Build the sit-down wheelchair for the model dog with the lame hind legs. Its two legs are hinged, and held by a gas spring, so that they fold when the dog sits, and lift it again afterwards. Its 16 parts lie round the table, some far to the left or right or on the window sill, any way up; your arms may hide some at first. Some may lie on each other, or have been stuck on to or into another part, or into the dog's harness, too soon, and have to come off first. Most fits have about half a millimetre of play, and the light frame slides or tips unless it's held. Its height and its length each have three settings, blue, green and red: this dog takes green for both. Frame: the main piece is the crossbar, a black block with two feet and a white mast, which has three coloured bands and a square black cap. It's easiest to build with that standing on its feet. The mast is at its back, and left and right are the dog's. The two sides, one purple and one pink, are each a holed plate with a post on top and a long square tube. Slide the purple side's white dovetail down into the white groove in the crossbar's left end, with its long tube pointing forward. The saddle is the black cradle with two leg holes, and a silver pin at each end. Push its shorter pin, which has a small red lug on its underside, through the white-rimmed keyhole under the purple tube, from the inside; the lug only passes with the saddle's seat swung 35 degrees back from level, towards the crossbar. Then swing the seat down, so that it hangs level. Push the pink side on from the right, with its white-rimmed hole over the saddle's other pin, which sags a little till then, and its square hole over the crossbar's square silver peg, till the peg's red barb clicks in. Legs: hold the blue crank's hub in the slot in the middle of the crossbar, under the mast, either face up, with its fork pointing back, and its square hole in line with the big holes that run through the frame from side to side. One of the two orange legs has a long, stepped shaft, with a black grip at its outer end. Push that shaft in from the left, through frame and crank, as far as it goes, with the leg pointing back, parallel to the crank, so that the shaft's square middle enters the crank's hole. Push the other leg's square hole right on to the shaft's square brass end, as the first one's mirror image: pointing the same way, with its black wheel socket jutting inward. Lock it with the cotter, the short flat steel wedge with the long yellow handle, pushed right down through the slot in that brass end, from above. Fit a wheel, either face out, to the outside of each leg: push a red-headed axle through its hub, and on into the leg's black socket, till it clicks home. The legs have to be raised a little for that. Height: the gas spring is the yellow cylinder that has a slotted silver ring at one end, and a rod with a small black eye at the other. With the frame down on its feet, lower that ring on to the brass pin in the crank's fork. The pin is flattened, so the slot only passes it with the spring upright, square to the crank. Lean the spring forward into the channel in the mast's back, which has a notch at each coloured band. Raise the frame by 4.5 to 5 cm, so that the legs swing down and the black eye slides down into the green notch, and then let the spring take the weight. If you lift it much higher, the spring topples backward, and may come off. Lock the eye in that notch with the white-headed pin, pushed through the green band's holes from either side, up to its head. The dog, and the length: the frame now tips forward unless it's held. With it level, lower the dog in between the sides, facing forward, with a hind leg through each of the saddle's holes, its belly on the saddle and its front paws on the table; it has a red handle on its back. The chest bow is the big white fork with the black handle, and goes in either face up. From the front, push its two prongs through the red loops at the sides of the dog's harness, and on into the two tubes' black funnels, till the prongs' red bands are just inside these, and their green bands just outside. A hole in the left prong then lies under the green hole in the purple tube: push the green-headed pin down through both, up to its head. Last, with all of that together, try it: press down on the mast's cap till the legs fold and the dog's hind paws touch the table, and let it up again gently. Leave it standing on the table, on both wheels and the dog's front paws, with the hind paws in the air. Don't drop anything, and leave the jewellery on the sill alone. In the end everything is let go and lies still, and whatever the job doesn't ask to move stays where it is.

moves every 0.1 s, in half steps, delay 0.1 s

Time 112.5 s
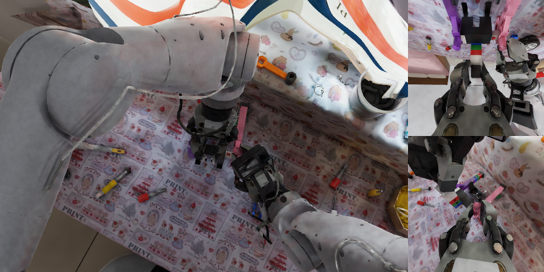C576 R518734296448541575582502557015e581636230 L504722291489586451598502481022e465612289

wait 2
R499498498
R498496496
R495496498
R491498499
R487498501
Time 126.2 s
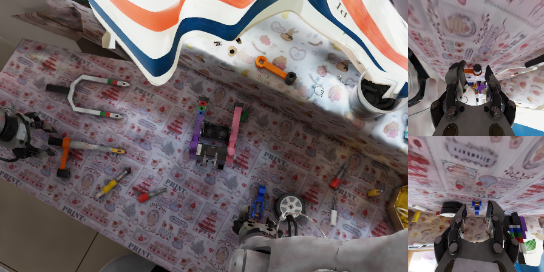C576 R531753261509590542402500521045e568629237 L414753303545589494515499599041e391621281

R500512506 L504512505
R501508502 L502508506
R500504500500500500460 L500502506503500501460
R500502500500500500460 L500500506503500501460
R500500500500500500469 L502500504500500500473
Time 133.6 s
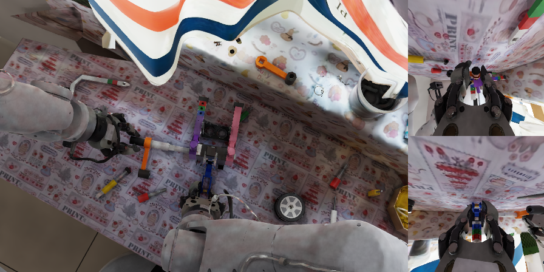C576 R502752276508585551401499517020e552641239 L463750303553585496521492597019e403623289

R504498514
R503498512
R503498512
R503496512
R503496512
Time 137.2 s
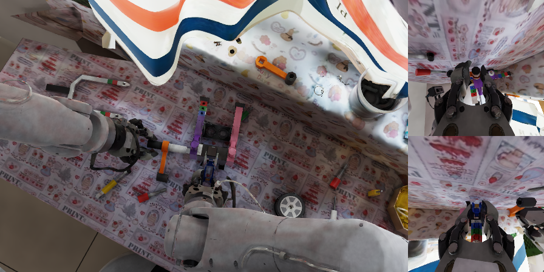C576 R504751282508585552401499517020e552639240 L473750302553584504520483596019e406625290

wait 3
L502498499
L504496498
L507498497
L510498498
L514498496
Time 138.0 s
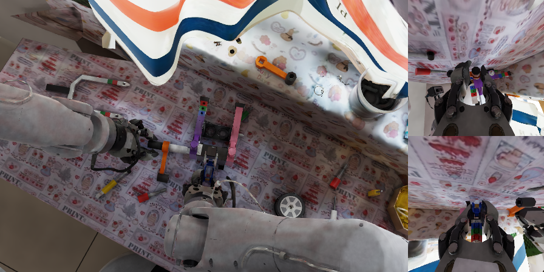C576 R503751282508585552401499517020e552639240 L473750301553585504520483596019e406625290

L516500496
L512500497
L510500498
L512500497
L512500497
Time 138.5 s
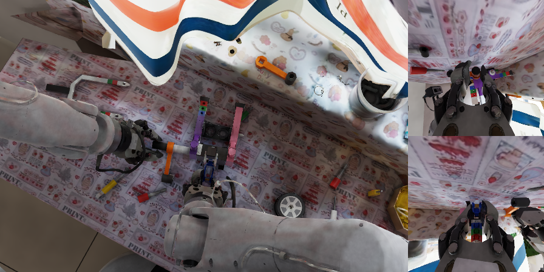C576 R503751282508585552401499517020e552639240 L476750301553585504520483596019e407625291

L500500500
L500500500
hold
hold
hold
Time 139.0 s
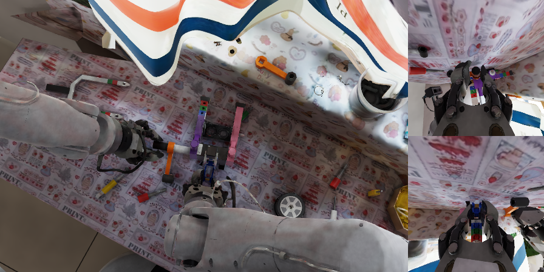C576 R504751282508585552401499517020e552639240 L476750301553585504520483596019e408625291

R499500498 L499498498
R498498496
L501498497
L506498498
L508496499
L512496497
L516496498
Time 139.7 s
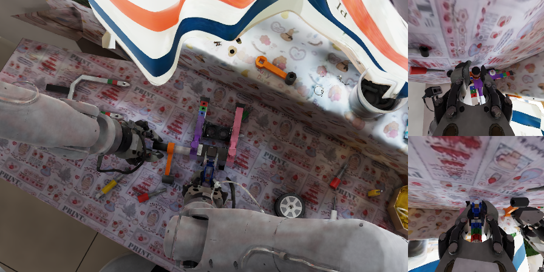C576 R503751281508585552401499517020e552639240 L476750301553585504520483596019e408625291

L518496497
L518496497
R500500500 L500500500500500500490
L500500500
hold
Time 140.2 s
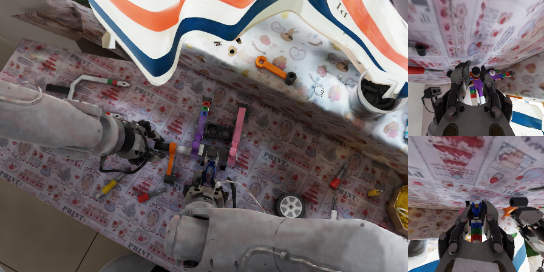C576 R504751281508585552401499517020e552639240 L477750301552585504520483597019e408625291

hold
L496498502
L493496503
L494496502
hold
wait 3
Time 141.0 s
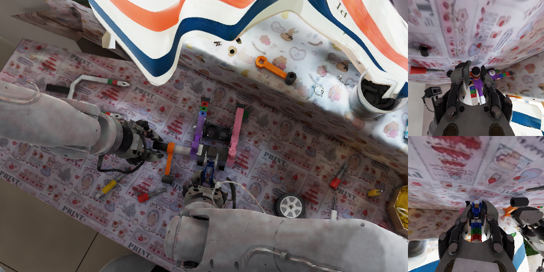C576 R503751281508585552401499517020e552639240 L476750301552585504520483597019e408625291

hold
L504498500
L508498499
L513498499
L514498498
L514498498
L516498496
L518500497
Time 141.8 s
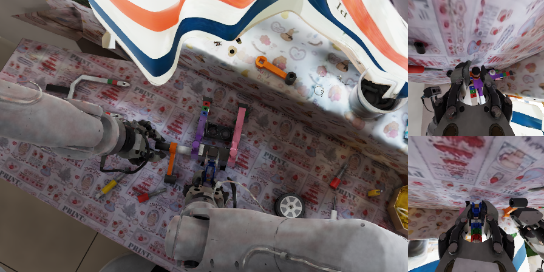C576 R504751281508585552401499517020e552639240 L478750301552585504520483597019e409625292

L514500496
L512500497
L512502497
L512502497
L512502497
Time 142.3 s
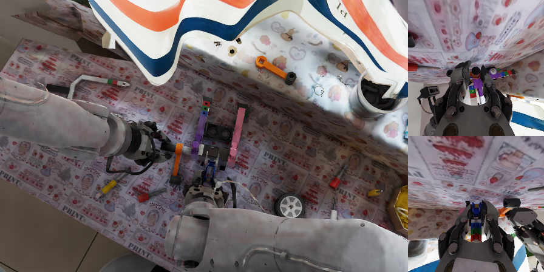C576 R504751281508585552401499517020e552639240 L481750300552585504520483597019e410626292

L500500500
L500500500
hold
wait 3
L500502500
L502502499
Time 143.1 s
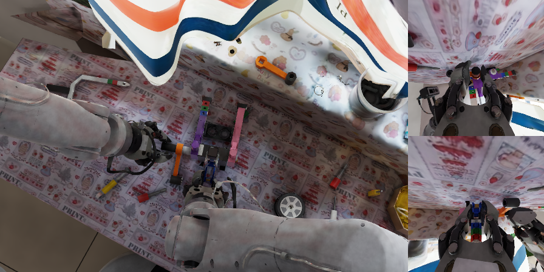C576 R504751281508585552401499517020e552639240 L481750300553585504520483597019e411626292

L504500500
L508500499
L500500500
hold
hold
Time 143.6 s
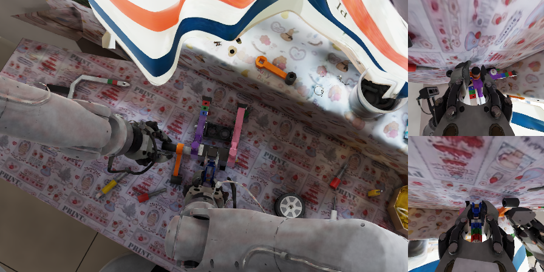C576 R504750281508585552401499517020e552639240 L481750300552585504520483597019e411626292

hold
hold
L498502501
L494502500
L494502500
L496502502
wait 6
R503502501 L496502502
R503504501 L496502502
L496502502
hold
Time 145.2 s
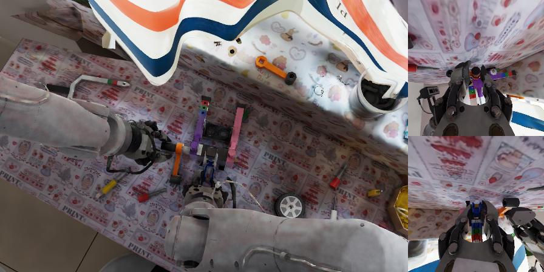C576 R504751281508585552401499516020e552639240 L481750300553585504520483596019e410626292

L499502498
L501502497
L504502498
L507500497
L509500496
L513500495
R500500500 L500500500
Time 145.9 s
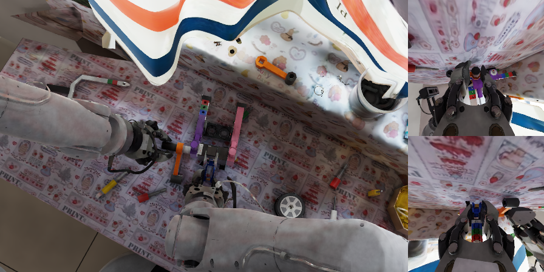C576 R504751282508585552401499517020e552639240 L481750301552585505520483597019e411626292

L500500500
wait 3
L502498499
R500498500 L504496498
L507496497498498501490
L511496495496498502490
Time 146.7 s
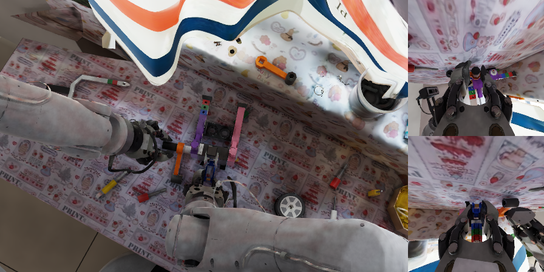C576 R504751282508585552401499517020e552639240 L481750301552585504519484597019e411626293

L511496495490500502490
L509496496484502502490
L510496498486502502490
L510496498490502502490
Re507508497 L511498500504502498490
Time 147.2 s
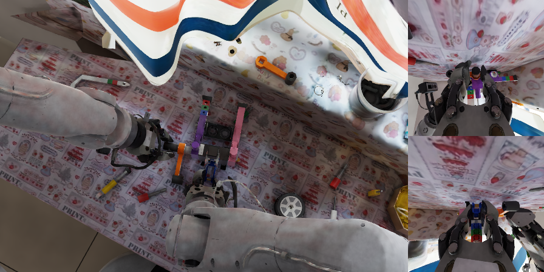C576 R504751282508585551401499517020e553639240 L482750300549587495519495598019e413626293

Re507508497 L509498501513502495490
L506498498516500496490
L503498497517498495490
L503498497509500496490
L502498495
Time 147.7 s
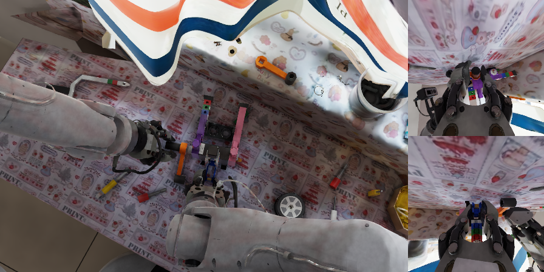C576 R504751282508585552401499517020e553640240 L483750301552585505519482597019e412626293

L503498497
L503498497
L503498497
L503498497
L503496497
L503498497
L503498497
L504498498
L507498497498500501490
L509498496494500500490
L512496497506500498490
L512496497517500495490
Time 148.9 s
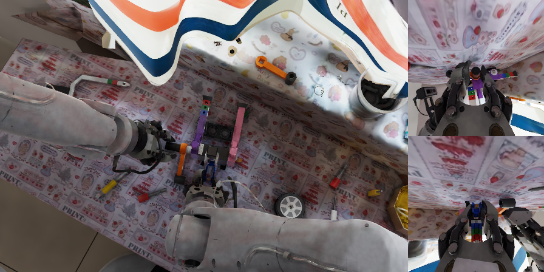C576 R504751282508585552401499517020e553640240 L483750301552585505519483597019e413626293

L508498494502500499490
L508498494484502502490
L512496497497502499490
L514496498516500496490
L513498495504500498490
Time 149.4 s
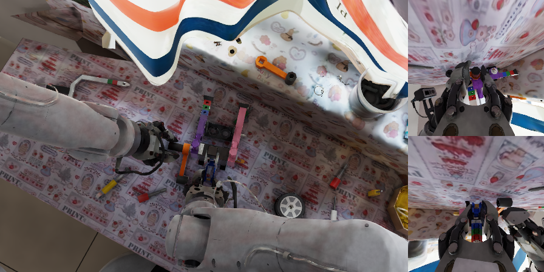C576 R504751282508585552401499517020e553640240 L485750300553584509519478596019e413627293

L512500493486502502490
L514498496496502500490
L514498496512500497490e495510498
L511498495506500498490e493510499
L510498494494500500490
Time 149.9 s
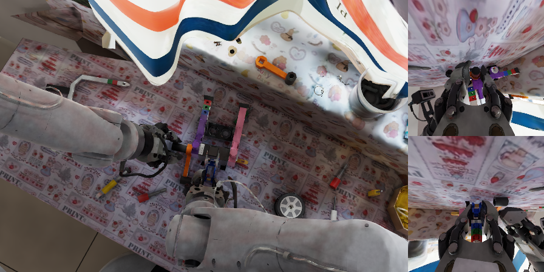C576 R504751282508585552401499517020e553640240 L487750300553585509519478596019e414627293

L508498494
L500500500500500500490
hold
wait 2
R492500501500504500490 L496498502500504500490
R485500500500508500490 L493496505500508500490
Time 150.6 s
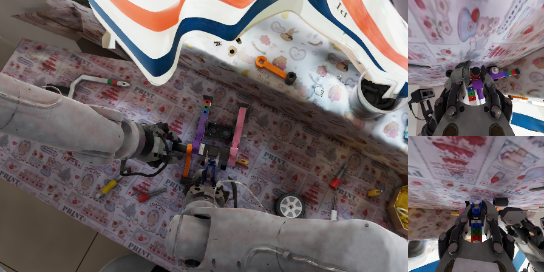C576 R504751282508585551402499517020e553641239 L487750300552585507519480596019e413628293

R478500500502512499490 L488496507500512500490
R475500502502514499490 L487498510500514500490
R471500503500516500490 L486498512500516500490
R469500504500518500490 L484498513500516500490
R467500505500518500490 L484498513500518500490
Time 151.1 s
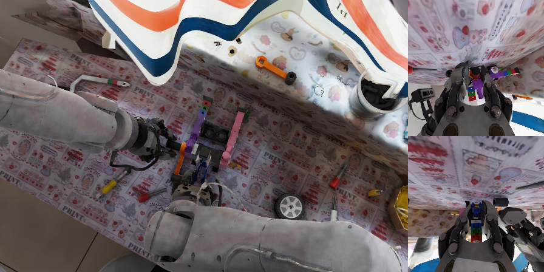C576 R498751282515585550404500529020e548645239 L483750302552585500531481593019e413626293

R467502503500518500490 L484498513500518500490
R469502504500518500490 L486498512500518500490
R471500503500516500490 L488498512500516500490
R482500503500510500490 L492498508500510500490
R486500502502508499490 L496498506502508499490e495504498
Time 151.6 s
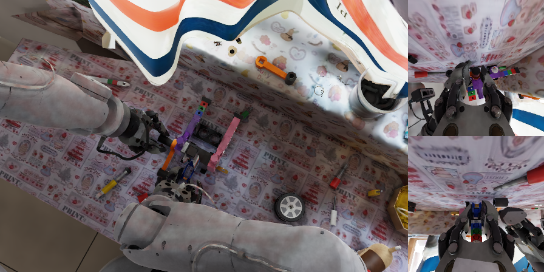C576 R490751282522585547410499544020e539652237 L479750305551585492545481587019e413625293

R487500501502508499490 L498498505502510499490
R486500504500508500490 L496500506500508500490
R490500502500506500490 L498500505
R489502500500506500490 L497500503500506500490
R487500501500506500490 L496500502500508500490
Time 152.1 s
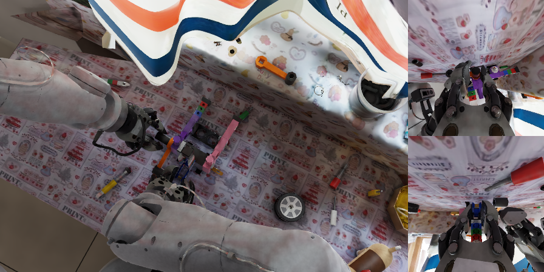C576 R487751283525585546413499549020e536656236 L477749306551585489551481584019e413625293

R487500501500508500490 L497500503500506500490
R492500501
hold
hold
hold
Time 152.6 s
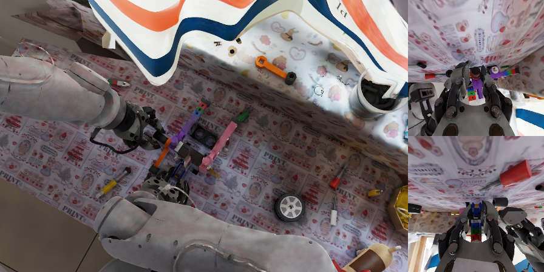C576 R486751283527585545415499553020e535660234 L476750306550585488553481583019e413625293

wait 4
R502500499500500500515 L500498500
R502500499500500500515
R504500498500500500512
R506502500
R500482489 L501498502510500494518
R493460477 L501498502518500486518
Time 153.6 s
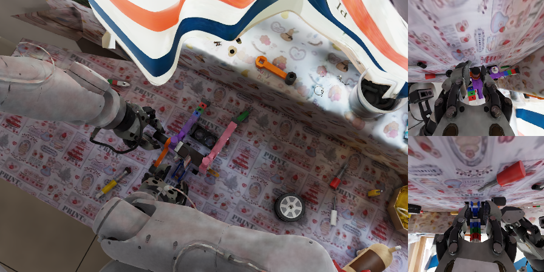C576 R485749282526585545415498553033e536659234 L477749307551585489553479582020e413625293

R506456472501506502500 L497502497511498491514
R525462470502512506500e528450521 L493506494
R554476473504518509500e544442523 L487486499
R572482481508520508500 L475468502
R571492484505518507500 L474466506
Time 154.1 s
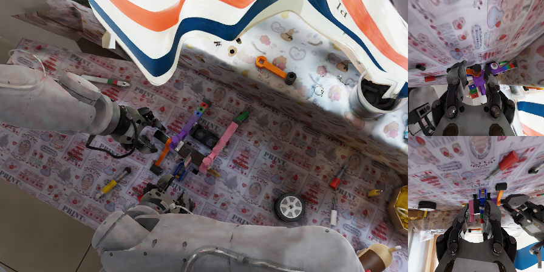C576 R491740274525585545423490563033e543650238 L475746306556583495551471581035e408623291

R567496479503520507500e552472505 L485464500504502505500
R573492478504524509500e552464505 L492458490508506508500
R569492484504518505500 L498460490507506506500e465476478
R573496487500518500500 L507456484513506510500e467476479
R577498488497520499500e535462501 L519450477519510514500
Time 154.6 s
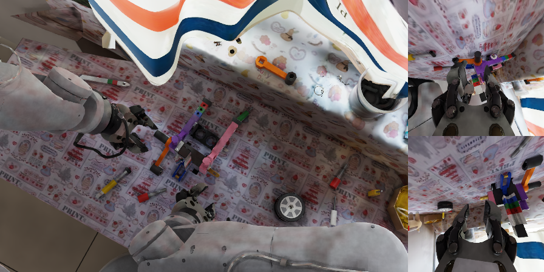C576 R504738270526586544435482574033e555645238 L472738304551586497556470577035e401616288

R574496491500520500500e528452504 L525448470516512513500
R576492501500516494500 L519452473516512513500
R582496499494516492500 L519452473517512515500
R582498501494516490500e517458499 L521452472517512515500
R583500502491516489500e505450502 L524456475516514513500e507480497
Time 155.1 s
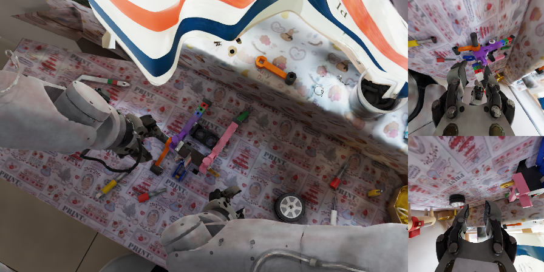C576 R521738268534587537448485584033e562637238 L477726298539592506568467566035e400608285

R583496513492514486500 L526458479515514511500e512482502
R584496515491514484500 L527458480515514511500
R559498506494510490500e498474501 L518472486510510509500
R559500506497512493500e496470502 L522476491508512508500
R571498510494514490500 L525476492510514509500
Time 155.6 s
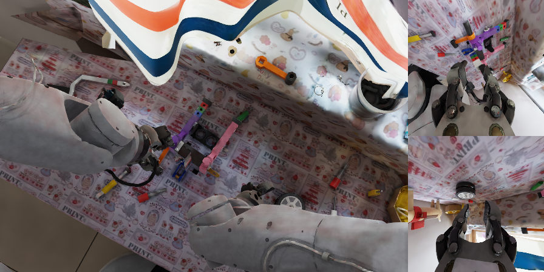C576 R537737269545585526456496590033e564630238 L482717293530594513577468554035e404603286

R584498511493518488500 L533470491513516510500
R558500509497512493500 L518480492509510507500
R556502505497512497500e507486497 L525482498509514505500e524492505
R569504504495518498500e511482495 L530482500508518508500
R587498512497522493500 L540480503509520507500
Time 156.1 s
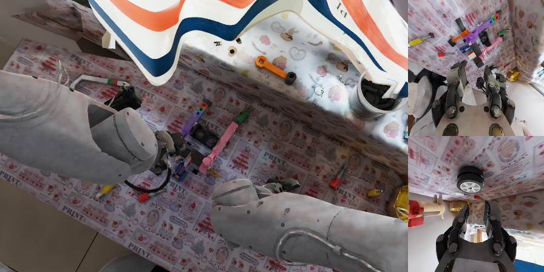C576 R553738271552584515469502595033e566626237 L489711291525595517587470540035e414598288

R559500506498514494500 L526488505506512504500
R555502503499514498500 L527490508506512504500
R568506502499520503500 L538492513507518506500
R587506505500526500500 L548490512507522506500
R557502502500516500500e515494494 L528494510504514505500
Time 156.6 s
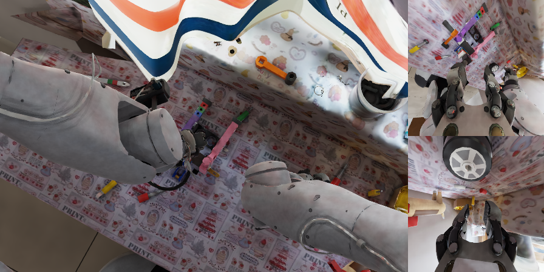C576 R567739273555583508481503598033e571625235 L496709292523596518593473526035e423595289

R552506500501516502500e515494494 L531496513503514503506
R566506503502522504500 L542498517504520505506
R582506505502528504500 L552496522506524504500
R583508502502528506500 L552496526504524505500e540508507
R582510501502528506500 L553496528505524507500e541510505
